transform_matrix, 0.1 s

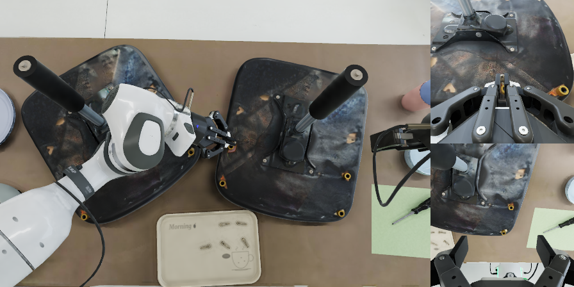R 530 -345 344, -5 -2 -100, 2 -100 2, 88. L 573 -38 117, -14 -76 -63, -98 19 -1, 9. Camera 450 15 874, 15 -1 -99, 1 -100 1
right matrix: 0.999 0.023 -0.048 0.530 0.022 -1.000 -0.017 -0.345 -0.048 0.016 -0.999 0.344; gripper: 0.088
left matrix: -0.130 -0.981 -0.144 0.573 -0.620 0.193 -0.760 -0.038 0.774 -0.010 -0.633 0.117; gripper: 0.009

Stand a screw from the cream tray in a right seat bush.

left matrix: -0.127 -0.981 -0.147 0.572 -0.625 0.194 -0.757 -0.036 0.771 -0.004 -0.637 0.111; gripper: 0.000
